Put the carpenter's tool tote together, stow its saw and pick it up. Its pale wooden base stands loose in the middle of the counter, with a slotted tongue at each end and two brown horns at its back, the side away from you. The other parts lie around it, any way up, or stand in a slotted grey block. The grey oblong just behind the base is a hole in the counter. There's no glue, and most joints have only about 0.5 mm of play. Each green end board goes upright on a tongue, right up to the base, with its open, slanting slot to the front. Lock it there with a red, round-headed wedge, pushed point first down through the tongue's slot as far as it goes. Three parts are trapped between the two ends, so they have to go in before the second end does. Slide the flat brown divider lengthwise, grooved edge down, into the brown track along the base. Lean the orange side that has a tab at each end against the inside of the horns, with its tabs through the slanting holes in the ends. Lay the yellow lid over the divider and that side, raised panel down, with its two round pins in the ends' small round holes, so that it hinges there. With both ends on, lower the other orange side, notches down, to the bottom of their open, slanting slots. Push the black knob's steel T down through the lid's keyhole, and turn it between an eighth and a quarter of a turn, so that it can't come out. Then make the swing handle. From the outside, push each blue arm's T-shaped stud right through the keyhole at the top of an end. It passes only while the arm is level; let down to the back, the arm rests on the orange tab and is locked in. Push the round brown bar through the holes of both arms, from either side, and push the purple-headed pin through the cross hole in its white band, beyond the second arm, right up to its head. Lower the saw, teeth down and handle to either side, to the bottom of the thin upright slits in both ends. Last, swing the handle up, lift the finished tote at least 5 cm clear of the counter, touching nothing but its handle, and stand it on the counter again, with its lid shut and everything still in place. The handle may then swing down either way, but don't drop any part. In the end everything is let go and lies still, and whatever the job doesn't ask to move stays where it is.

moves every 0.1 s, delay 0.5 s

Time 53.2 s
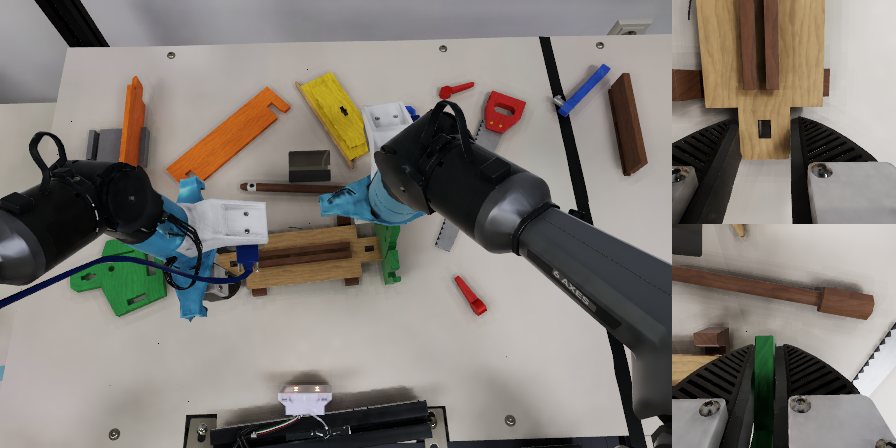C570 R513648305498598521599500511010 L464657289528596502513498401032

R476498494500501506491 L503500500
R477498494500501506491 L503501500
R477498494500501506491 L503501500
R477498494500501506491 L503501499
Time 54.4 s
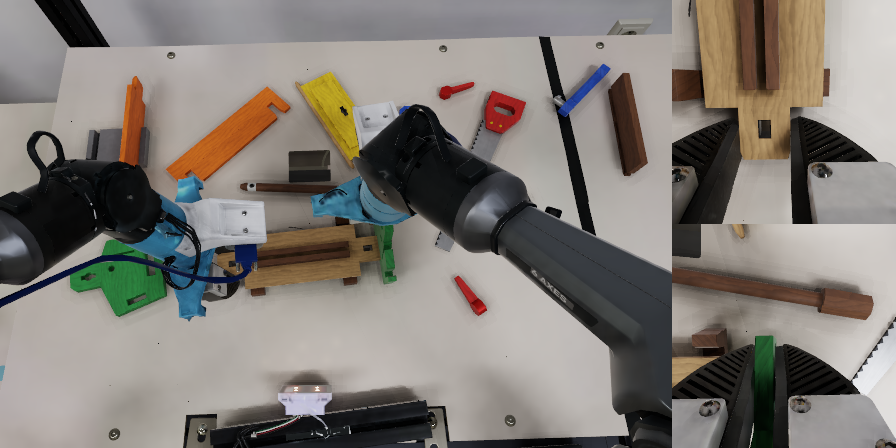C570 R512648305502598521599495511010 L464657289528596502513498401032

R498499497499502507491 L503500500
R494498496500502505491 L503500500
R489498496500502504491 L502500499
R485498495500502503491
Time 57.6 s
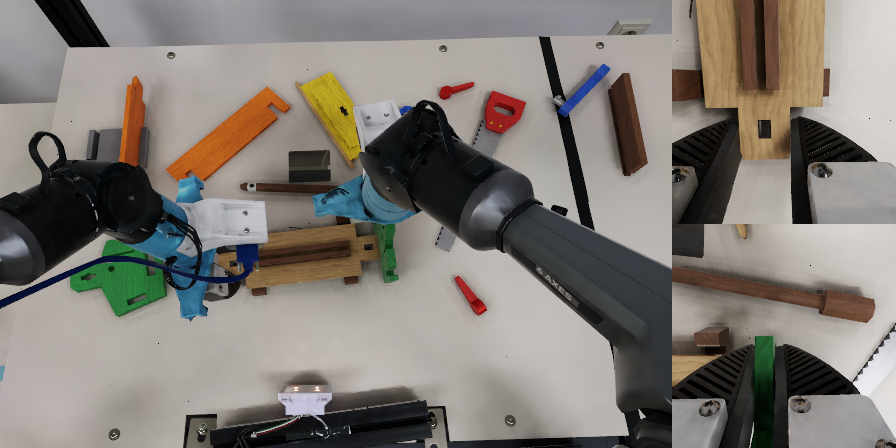C570 R512648305500598521599497512010 L464657289528596502514498401032

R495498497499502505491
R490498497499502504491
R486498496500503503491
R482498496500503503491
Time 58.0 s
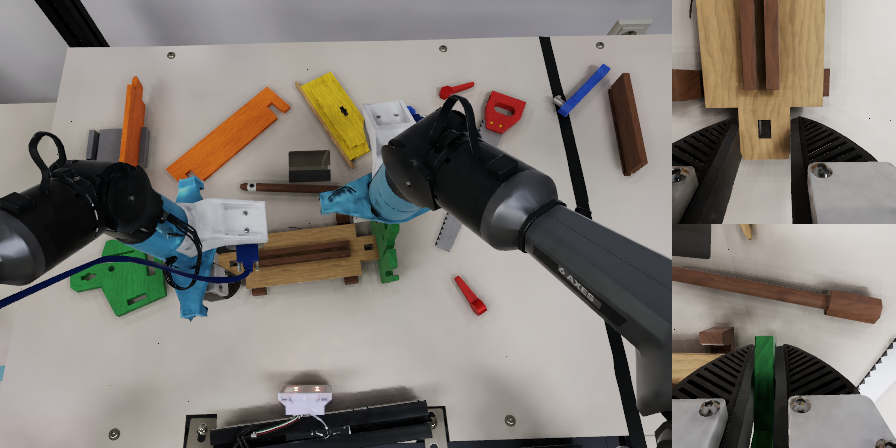C570 R512648305493598520599505512010 L464657289528596502514498401032

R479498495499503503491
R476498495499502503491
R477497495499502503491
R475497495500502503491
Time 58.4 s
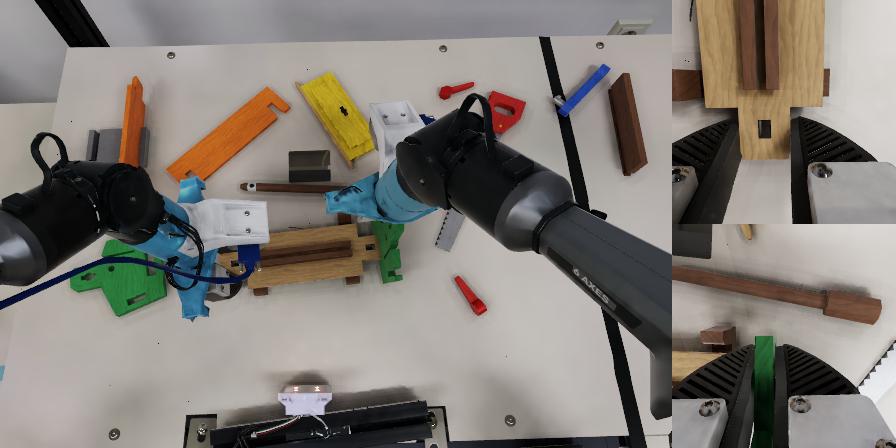C570 R513647305490597520599507513010 L465657289528596502514498401032

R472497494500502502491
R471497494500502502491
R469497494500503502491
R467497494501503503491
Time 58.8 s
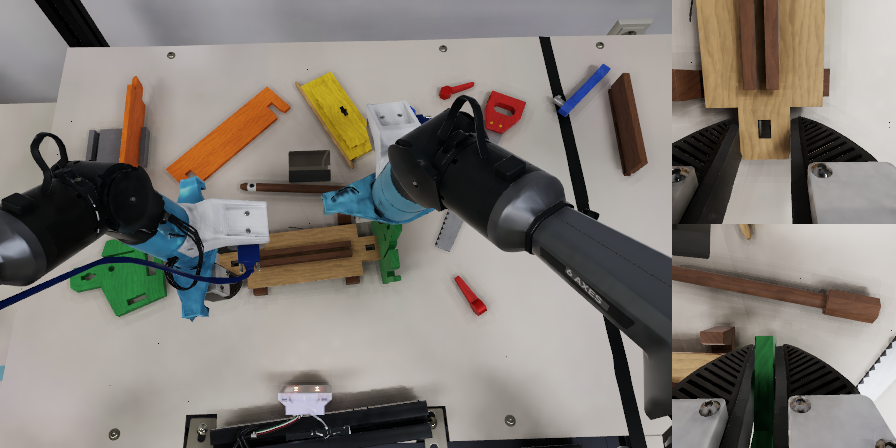C570 R513647305493598520599505512010 L465657289528596502514498401032

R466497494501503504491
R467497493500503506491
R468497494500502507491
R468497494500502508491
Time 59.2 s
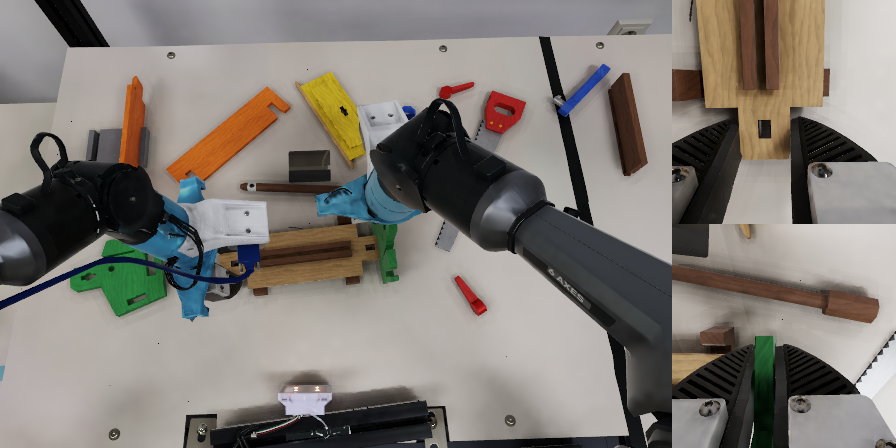C570 R512647305498598521599499513010 L465657289528596502514498401032

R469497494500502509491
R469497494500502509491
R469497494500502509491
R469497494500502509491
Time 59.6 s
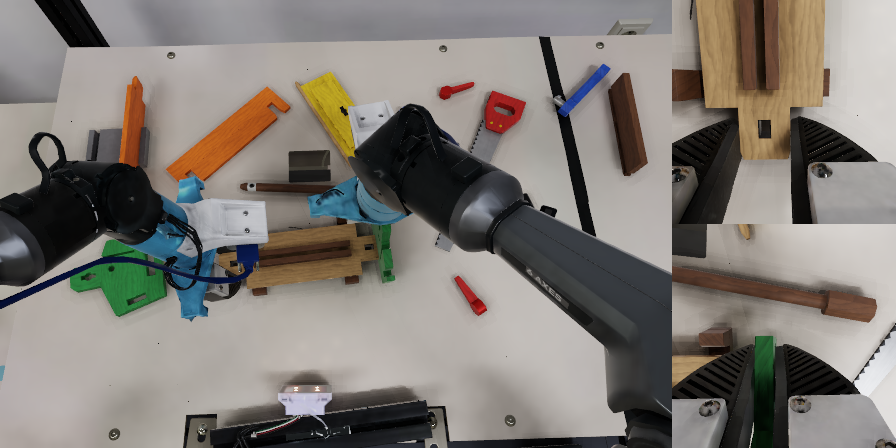C570 R512647305503598521599494512010 L464657289528596502514498401032

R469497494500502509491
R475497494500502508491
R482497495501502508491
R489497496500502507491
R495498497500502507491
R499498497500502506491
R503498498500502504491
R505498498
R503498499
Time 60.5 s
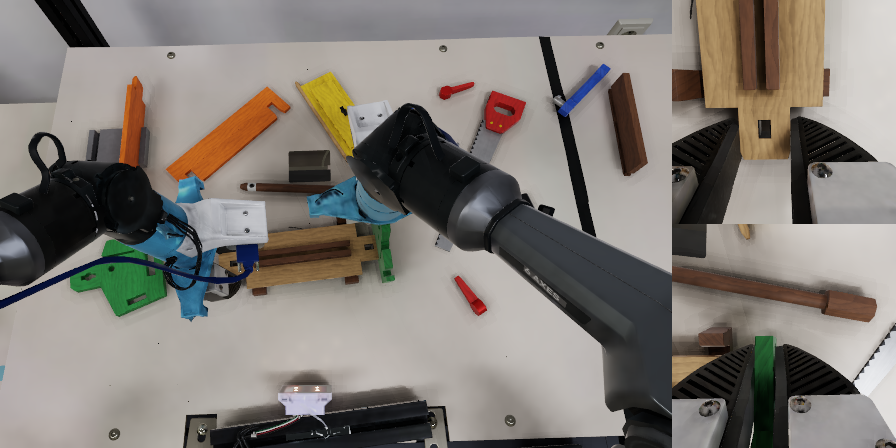C570 R512647305503598521599494512010 L464657289528596502514498401032

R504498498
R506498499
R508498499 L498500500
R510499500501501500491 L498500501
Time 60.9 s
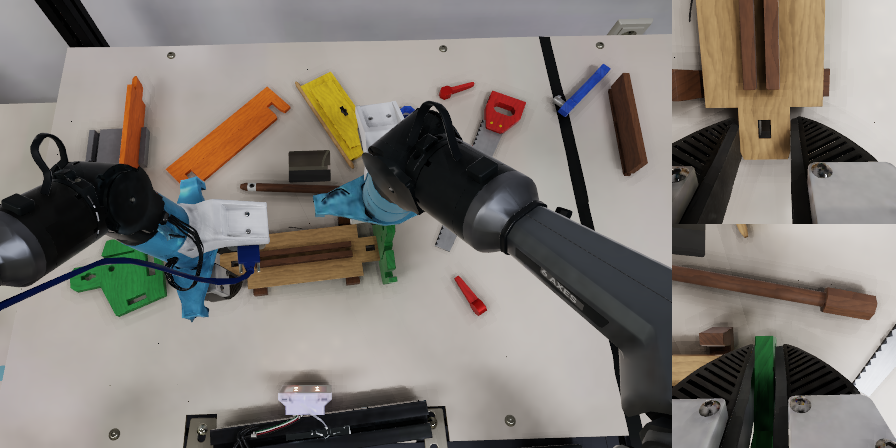C570 R512647305499598521599498511010 L465657289528596502513499401032

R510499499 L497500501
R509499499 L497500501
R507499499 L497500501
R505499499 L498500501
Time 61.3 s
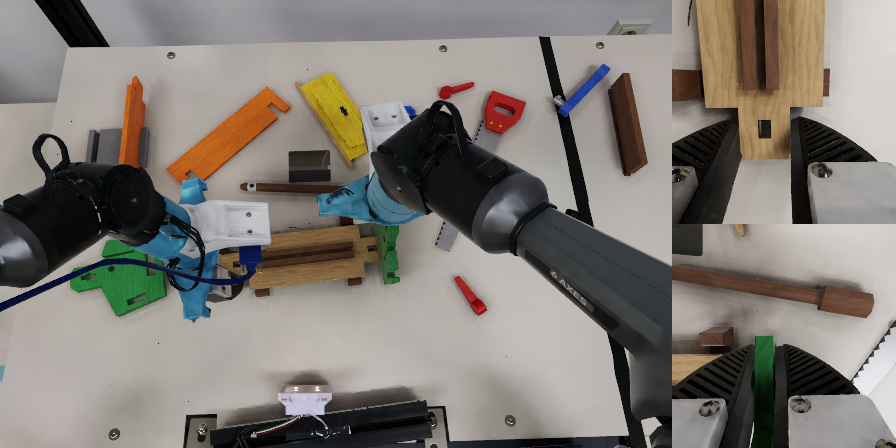C570 R513647305498598521599500511010 L465657289528596502513498401032

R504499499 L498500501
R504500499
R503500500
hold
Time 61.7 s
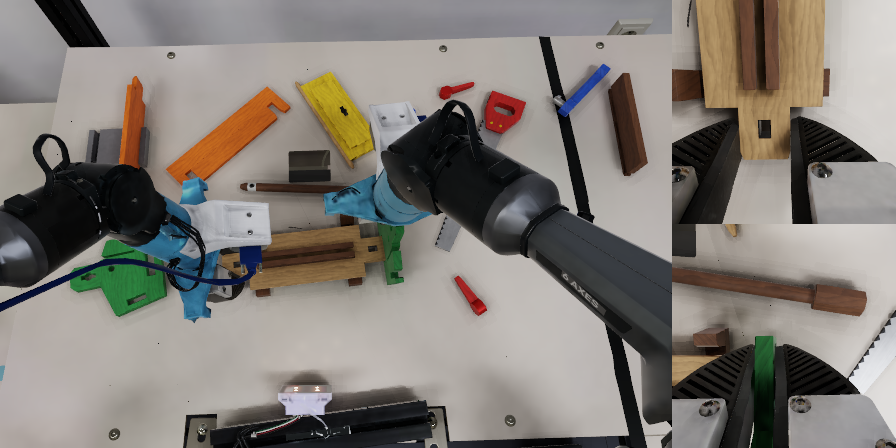C570 R515647305497598521600501509010 L466657289529596502513498401032

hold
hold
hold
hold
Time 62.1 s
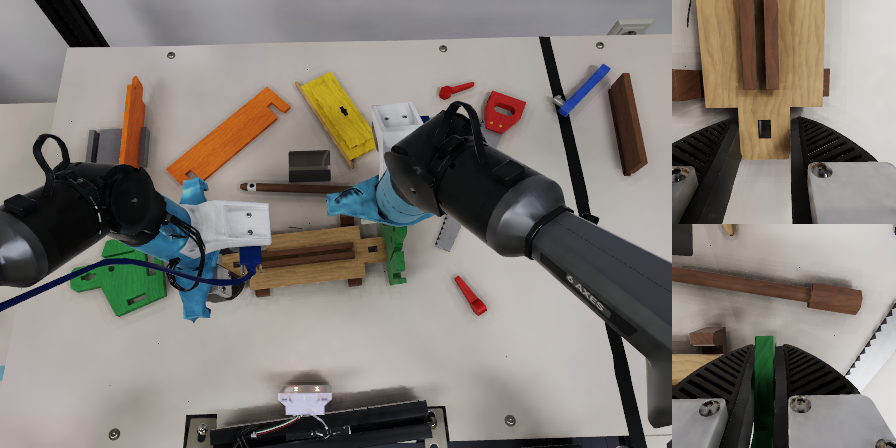C570 R515647304498598521600500509010 L466657289529596502513498401032

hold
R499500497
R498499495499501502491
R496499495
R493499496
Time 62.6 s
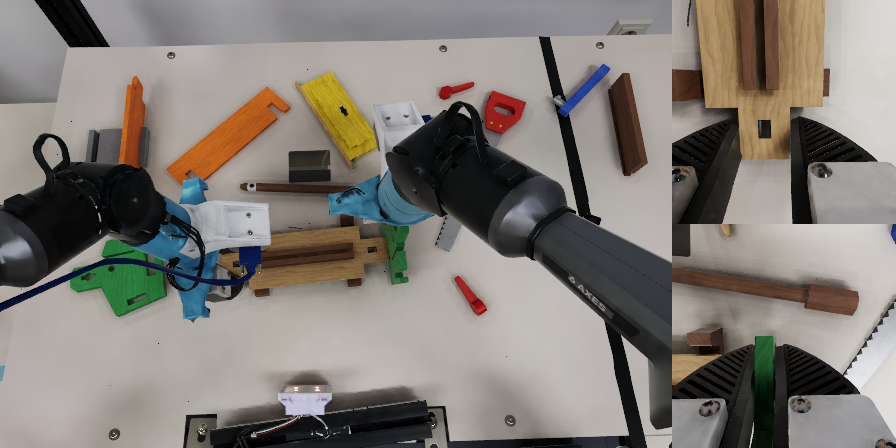C570 R516647305498598521600500510010 L465657289528596502512499401032

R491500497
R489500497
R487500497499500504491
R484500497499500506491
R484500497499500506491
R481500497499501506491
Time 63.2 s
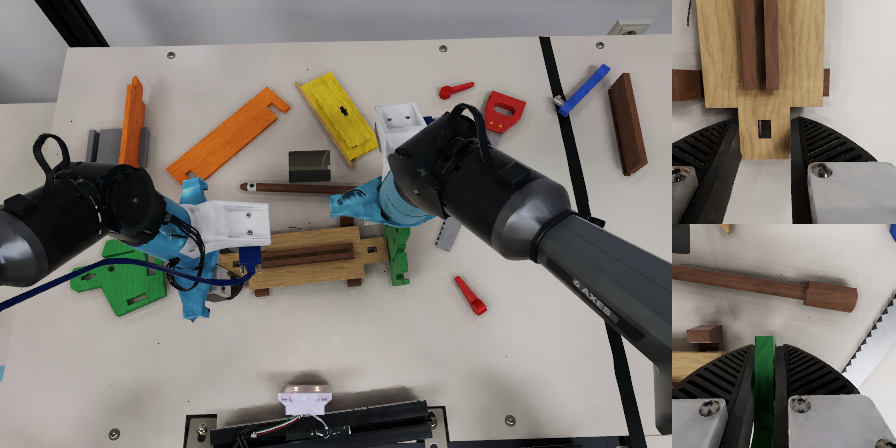C570 R516646304498598522600500510010 L465657289528596502512499401032

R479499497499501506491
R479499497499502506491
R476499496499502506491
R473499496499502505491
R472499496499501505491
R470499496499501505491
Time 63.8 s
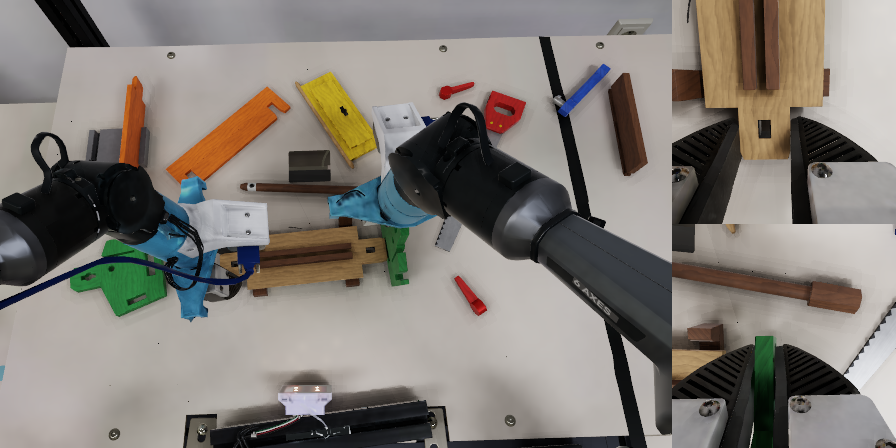C570 R515646304497598521599501511010 L465657289528596502512499401032

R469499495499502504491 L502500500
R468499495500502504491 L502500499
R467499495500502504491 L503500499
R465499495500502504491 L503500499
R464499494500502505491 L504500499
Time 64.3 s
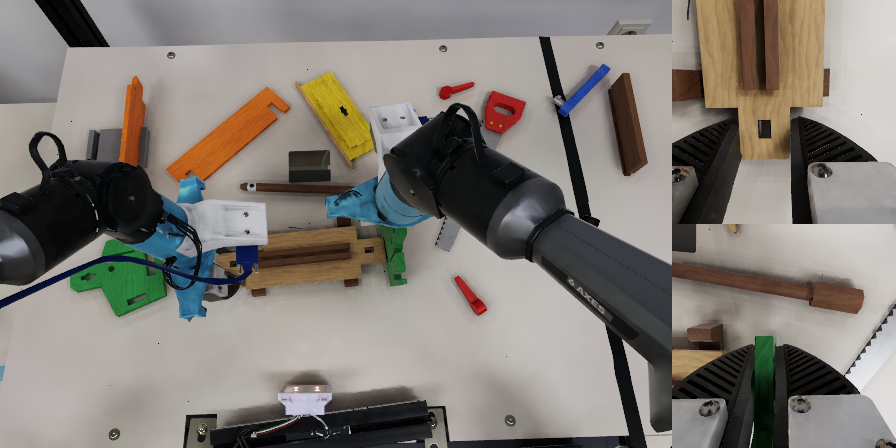C570 R515647304498598521599500511010 L464657289528596502512498401032

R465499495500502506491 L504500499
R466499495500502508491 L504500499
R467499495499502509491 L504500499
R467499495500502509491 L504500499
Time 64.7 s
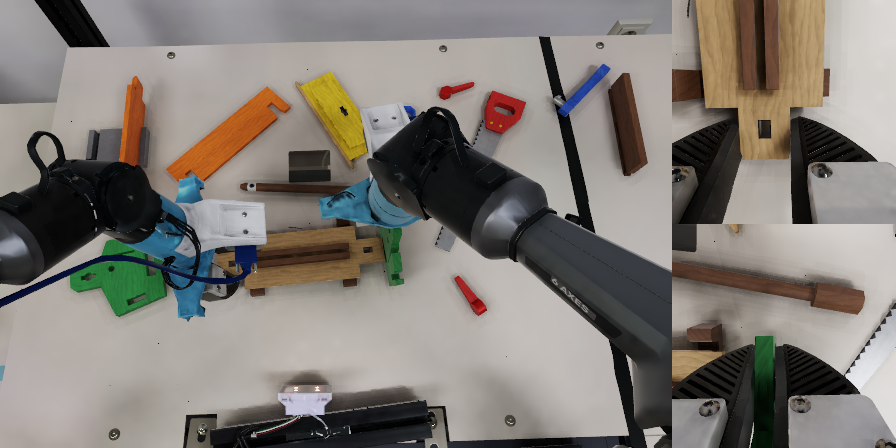C570 R514647304502598522599495512010 L464657289527596502512498401032

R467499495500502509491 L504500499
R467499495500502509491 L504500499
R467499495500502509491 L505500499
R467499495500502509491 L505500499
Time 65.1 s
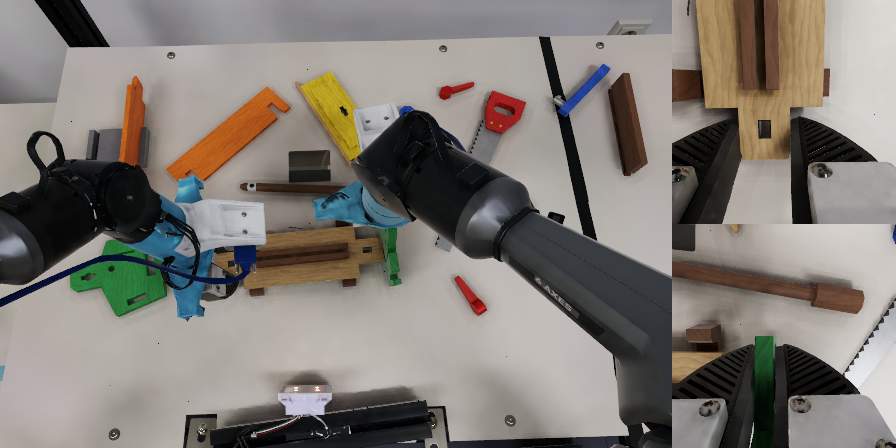C570 R514646304505597522599492511010 L464657289527596502512499401032

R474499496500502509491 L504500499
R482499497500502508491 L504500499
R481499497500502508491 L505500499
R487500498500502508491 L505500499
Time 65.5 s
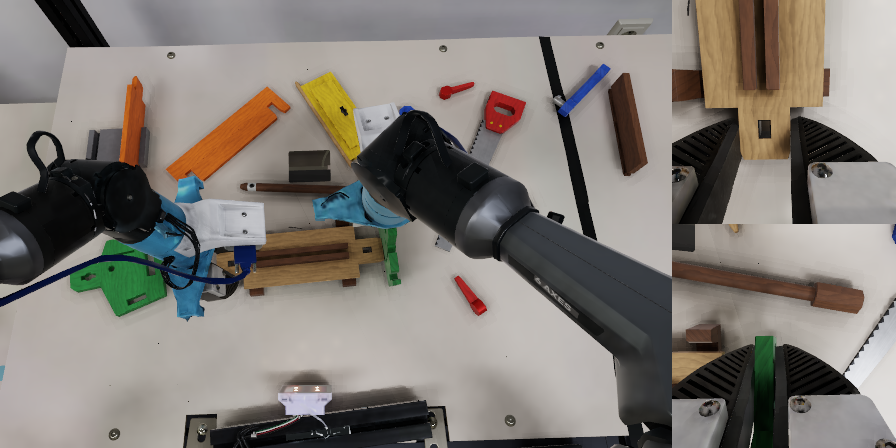C570 R514646304505597522599492511010 L464657289527596502512499401032

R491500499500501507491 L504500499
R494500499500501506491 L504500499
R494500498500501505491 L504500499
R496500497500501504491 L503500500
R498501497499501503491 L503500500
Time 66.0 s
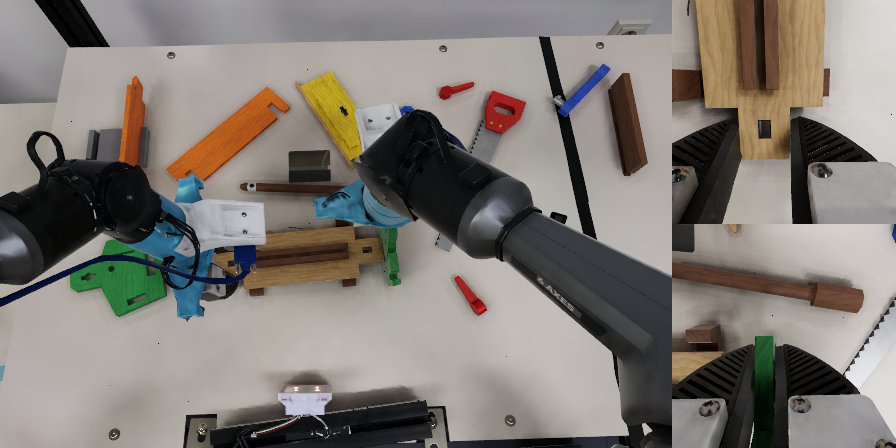C570 R514646304504598522599493510010 L464657289527596502512499401032

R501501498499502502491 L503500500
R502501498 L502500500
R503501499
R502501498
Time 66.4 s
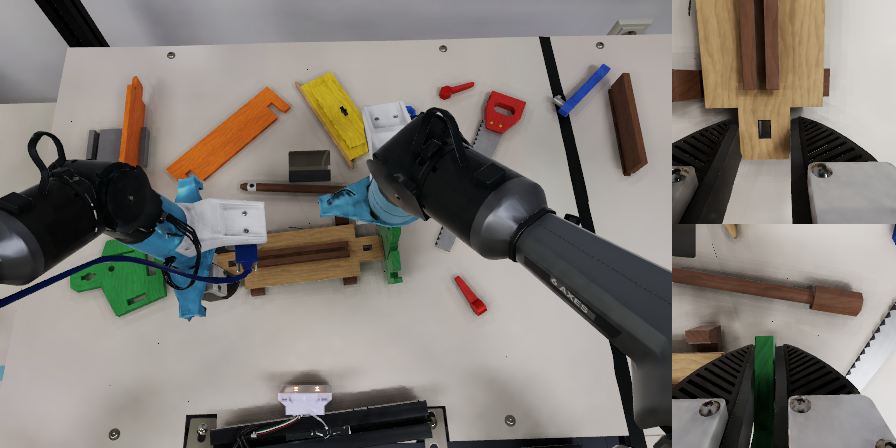C570 R514646305501597523599497510010 L464657289527596502514498401032

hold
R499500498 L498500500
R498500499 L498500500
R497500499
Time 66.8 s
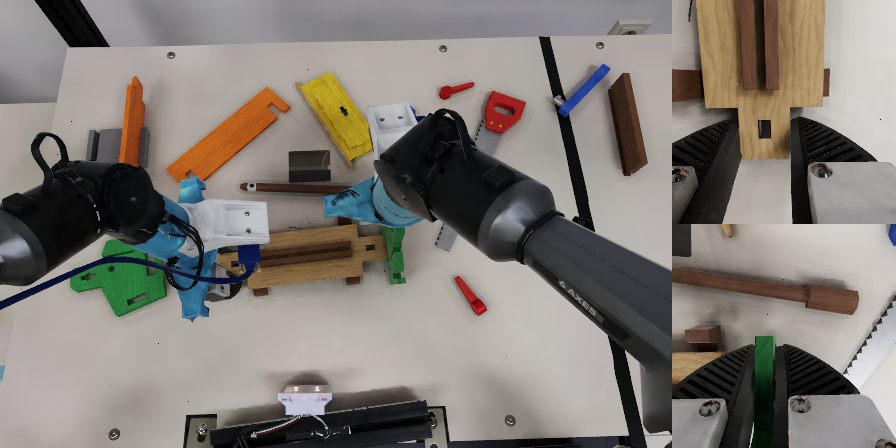C570 R515646305501597523600497509010 L465657289528596502514498401032

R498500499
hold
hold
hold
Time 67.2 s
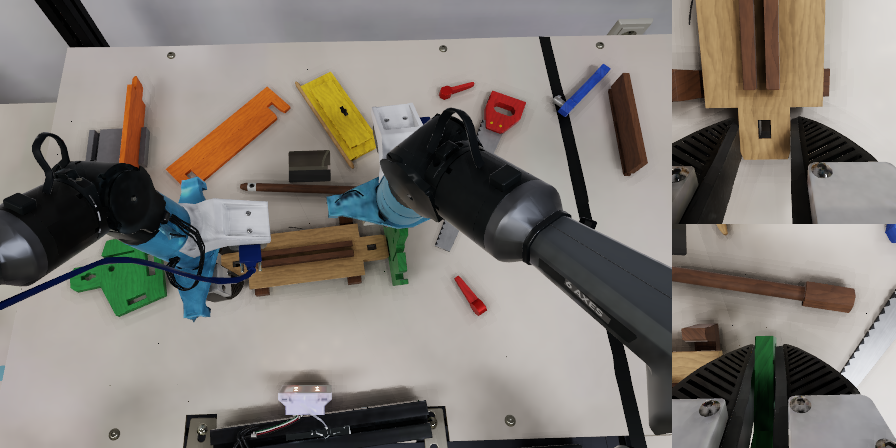C570 R516647304500597522600498509010 L465657289528596502514498401032

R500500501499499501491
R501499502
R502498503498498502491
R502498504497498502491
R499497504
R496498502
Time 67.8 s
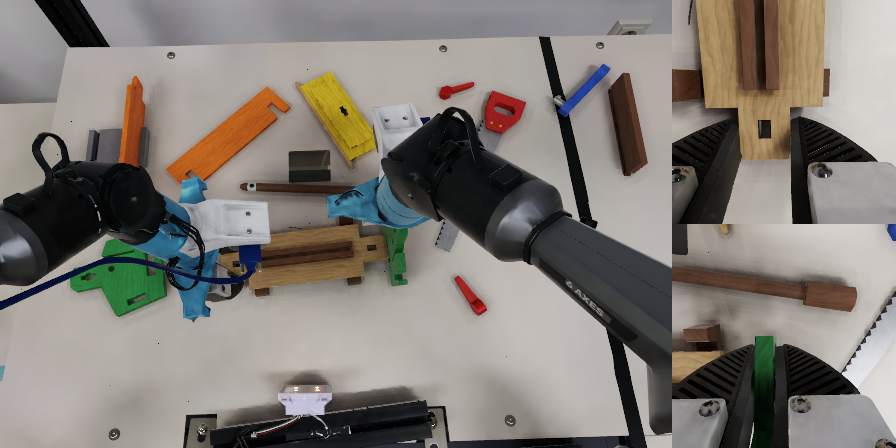C570 R516647304499598522600499508010 L465657289528596502513498401032

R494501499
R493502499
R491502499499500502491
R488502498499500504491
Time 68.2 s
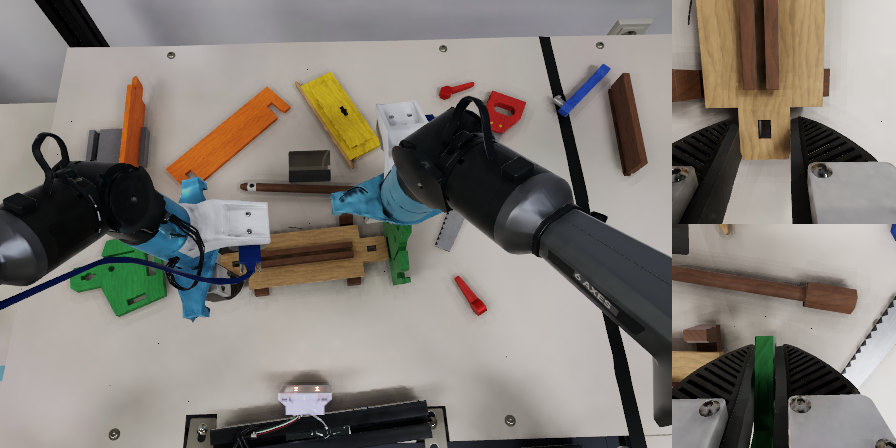C570 R516646305496598520599502510010 L465657289528596502513498401032

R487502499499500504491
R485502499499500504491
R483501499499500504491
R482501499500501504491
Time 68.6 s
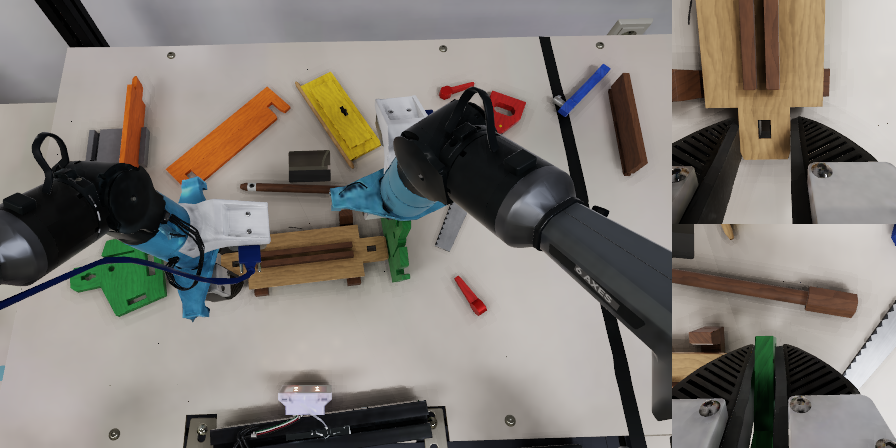C570 R516646305496598519599502510010 L465657289528596502513498401032

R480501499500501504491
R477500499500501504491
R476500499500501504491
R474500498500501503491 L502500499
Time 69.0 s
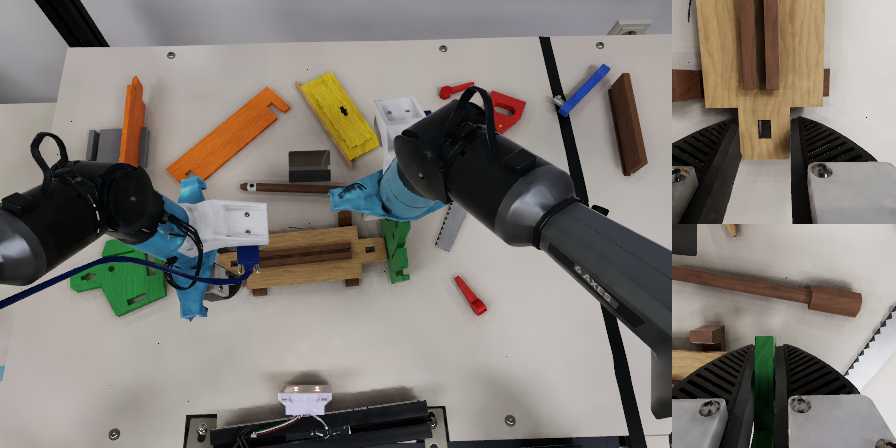C570 R515646305495598519599503511010 L465657289528596502512499401032

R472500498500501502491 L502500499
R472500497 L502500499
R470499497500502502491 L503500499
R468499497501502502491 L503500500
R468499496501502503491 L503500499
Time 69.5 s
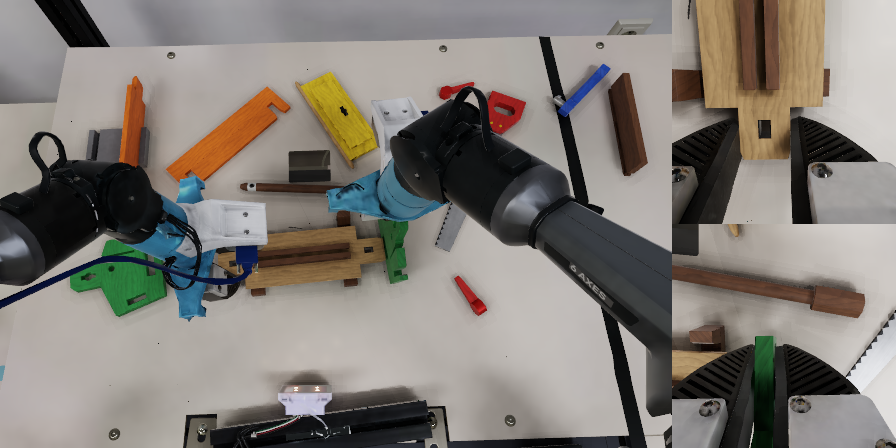C570 R515646305496598519599502512010 L464657289527596502512499401032

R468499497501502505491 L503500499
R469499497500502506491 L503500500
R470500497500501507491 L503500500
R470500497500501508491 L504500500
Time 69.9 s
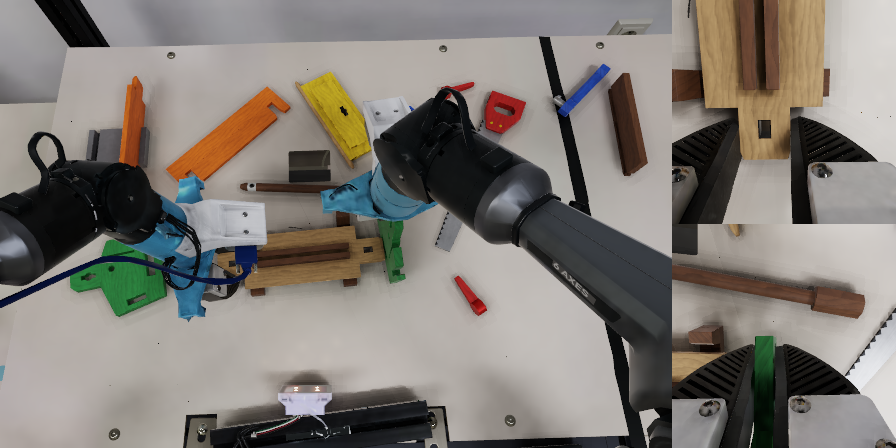C570 R514646305501598518599497512010 L464657289527596502512499401032

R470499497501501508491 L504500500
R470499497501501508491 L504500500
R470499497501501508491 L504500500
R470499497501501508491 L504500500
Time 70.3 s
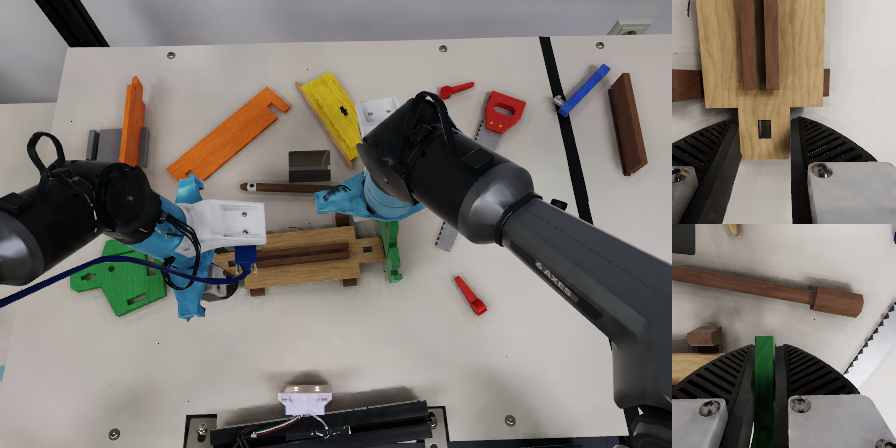C570 R514646305504598519599494511010 L464657289527596502512499401032

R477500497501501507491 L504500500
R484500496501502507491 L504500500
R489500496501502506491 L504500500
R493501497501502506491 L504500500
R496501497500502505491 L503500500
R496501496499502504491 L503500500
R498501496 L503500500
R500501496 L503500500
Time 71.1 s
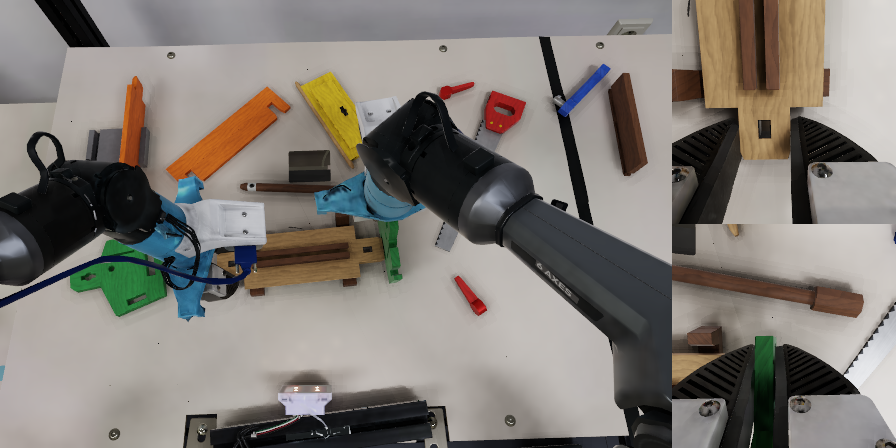C570 R514646305503598519599494511010 L464657289527596502512499401032

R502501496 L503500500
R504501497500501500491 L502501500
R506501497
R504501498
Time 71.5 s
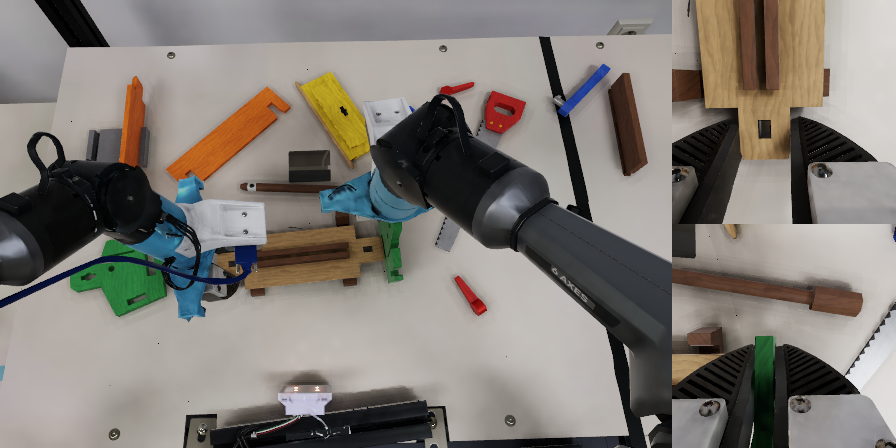C570 R514646305500598520600498509010 L464657289527596502513498401032

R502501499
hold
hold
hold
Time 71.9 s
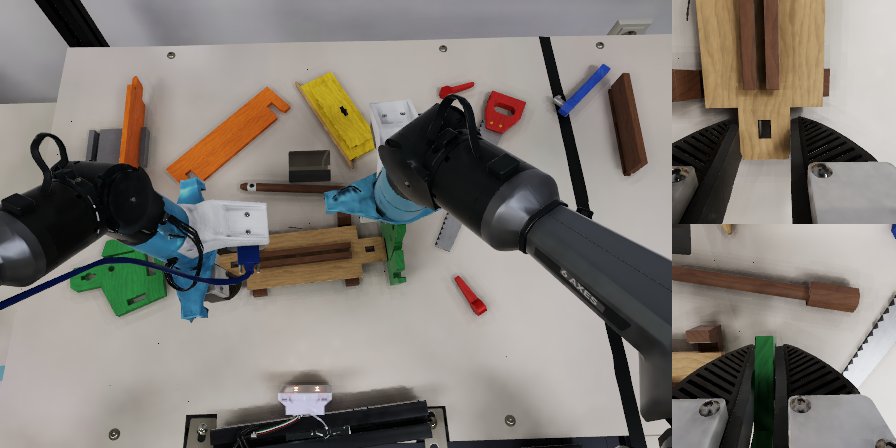C570 R515646304499598519600499509010 L465657289528596502513498401032

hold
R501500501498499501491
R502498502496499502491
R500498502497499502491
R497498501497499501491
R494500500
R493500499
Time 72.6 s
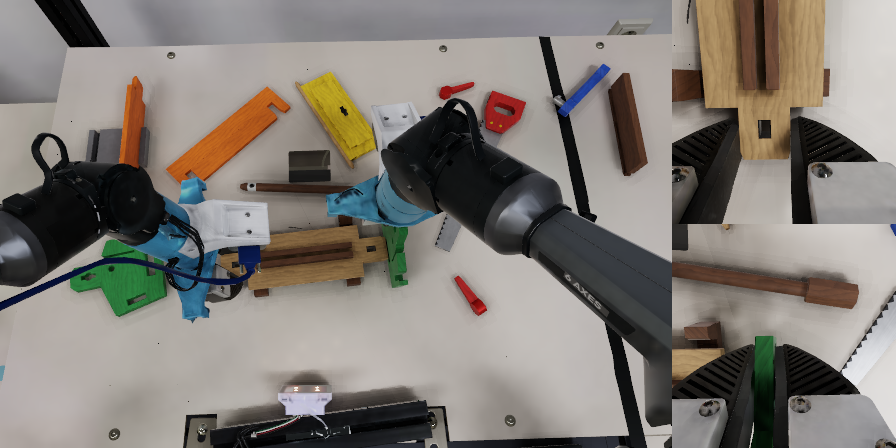C570 R516646304499598519600499509010 L465657289528596502513498401032

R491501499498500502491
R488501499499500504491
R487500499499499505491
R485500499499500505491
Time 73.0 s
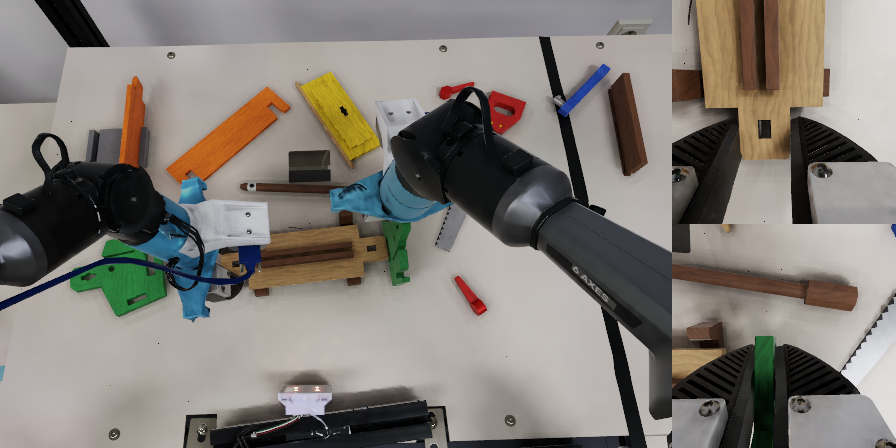C570 R516646304497598518600501509010 L465657289528596502513498401032

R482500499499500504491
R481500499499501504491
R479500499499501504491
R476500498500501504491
